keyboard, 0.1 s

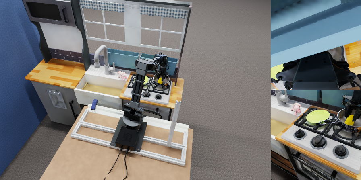R 167 837 965, 0 100 -1, 83 0 -56, 24. Camera 895, 0 70 71, 100 0 0

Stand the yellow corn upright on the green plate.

> a1 r12 s1 x10
